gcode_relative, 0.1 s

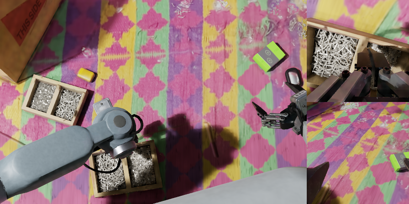R 302 -333 231, 80 21 -57, 26 -97 1, 101. L 290 65 68, 1 0 -100, 20 -98 0, 3. Camera 107 27 1183, 25 -7 -96, -27 -96 0

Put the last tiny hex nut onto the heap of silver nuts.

T2 G91 G1 X-10.3 Y-6.8 Z-2.7 A0.0 B0.2 C-1.5 S0.0
